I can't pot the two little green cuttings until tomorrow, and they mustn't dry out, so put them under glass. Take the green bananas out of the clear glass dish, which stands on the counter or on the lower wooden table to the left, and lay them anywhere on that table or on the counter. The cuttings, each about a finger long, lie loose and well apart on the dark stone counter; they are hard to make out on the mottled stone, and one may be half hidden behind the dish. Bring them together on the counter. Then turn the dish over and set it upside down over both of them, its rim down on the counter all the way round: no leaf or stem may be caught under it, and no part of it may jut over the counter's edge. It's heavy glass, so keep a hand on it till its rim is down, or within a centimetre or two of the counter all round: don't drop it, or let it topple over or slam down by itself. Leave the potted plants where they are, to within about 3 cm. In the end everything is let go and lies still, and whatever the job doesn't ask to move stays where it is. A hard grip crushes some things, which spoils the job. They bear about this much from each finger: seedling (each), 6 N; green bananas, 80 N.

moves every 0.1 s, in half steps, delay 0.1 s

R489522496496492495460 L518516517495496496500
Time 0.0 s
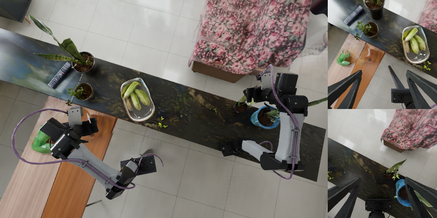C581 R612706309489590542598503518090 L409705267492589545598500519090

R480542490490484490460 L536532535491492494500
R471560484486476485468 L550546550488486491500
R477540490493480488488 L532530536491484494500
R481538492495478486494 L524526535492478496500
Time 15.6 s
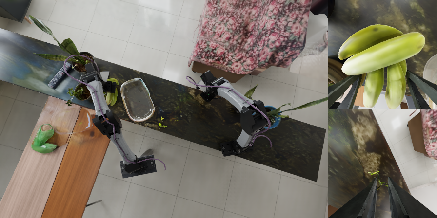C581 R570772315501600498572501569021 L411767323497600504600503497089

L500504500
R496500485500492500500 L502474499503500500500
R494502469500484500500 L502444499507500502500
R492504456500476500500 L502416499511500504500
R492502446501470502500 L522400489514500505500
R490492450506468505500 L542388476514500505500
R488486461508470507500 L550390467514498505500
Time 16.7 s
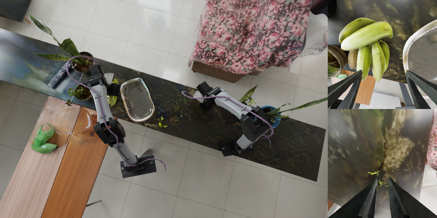C581 R568775300503600495554502584021 L423755315497600506600503494089

R487494460506468505500 L571474464507492502465
R489494458505468506500 L571468464510490503481
R492500473505478506500 L570470463510490503500
R497506490505486506500 L570474457507490502500
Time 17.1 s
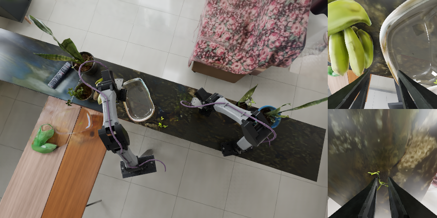C581 R566775292503600496541502591021 L436756307498600503600502494055

R498512501505492506500 L570476457507490502500
R498514501505494506500 L569478455504490502500
R498514501504496505500 L571480454504490502500
R500514500504496505500 L570482453504490502500
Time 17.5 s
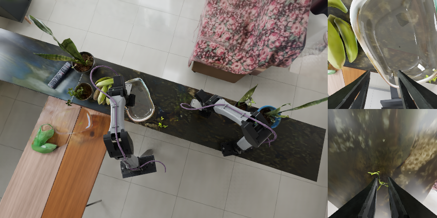C581 R566777292502600497538502593021 L449756300499600502600501494055

R502512499 L570484450504490502500
R503512498 L568484451503488500500
R502510496 L570484453503488500500
R502508496 L568484451503488500500
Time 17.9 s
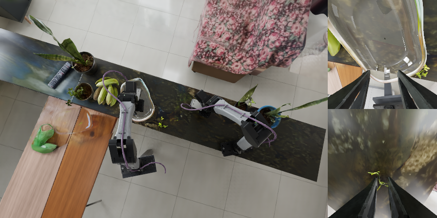C581 R565778292501600499538501593021 L462757292499600501600501494055

R504508495 L570486447503488500500
R505508494 L570486447503488500500
R504506495500496500513 L569488448503488500500
R500500500500498500513 L569490448502488499500
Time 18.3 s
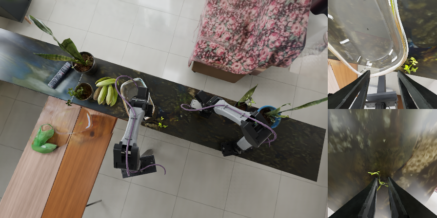C581 R566779291501600498537501593026 L476757284499600499600501494055

R498498501501500502508 L567492447500486500500
L567494447499486498500
L567498447499486498500
L561500451500486497500
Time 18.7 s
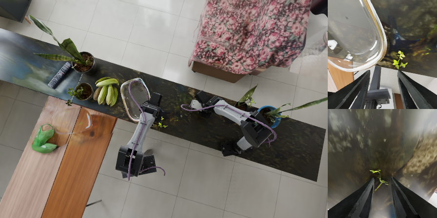C581 R566779292501600499536501593034 L488758277498600498600501494055

L542498463502486499500
L525508474503486498500
L516516481503488498500
L510520483503490498500
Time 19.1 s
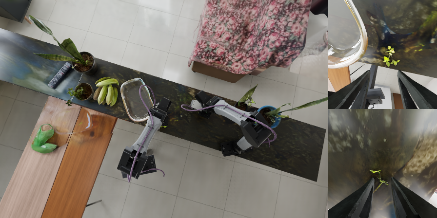C581 R566779292501600499536501593034 L494761273498600497600502496055

L512518489503492498500
L511514492503494498500
L508514491502494499500
L506516488
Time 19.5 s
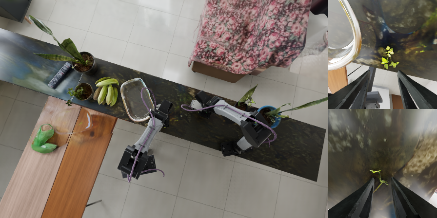C581 R566779291501600499536501593034 L496764272499600499600501498055

L505518486
L504520485
L502518486
L499512486
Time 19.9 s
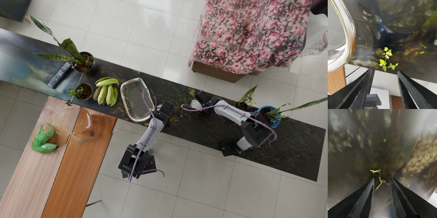C581 R566778292500600499536501593034 L497767271499600500600501498055

L499506488
L496502488
L496502488
L496502485
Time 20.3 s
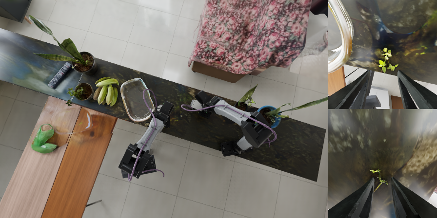C581 R566778292500600499536501593034 L498767272499600500600501498055

L496502485
L496502488
L497498492
L499496496
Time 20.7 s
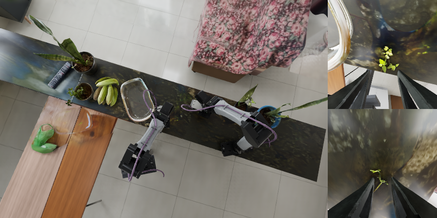C581 R566778292500600499536501593034 L497768270499600499600501500055

L499496496
L499496496
L498496497
L499496498
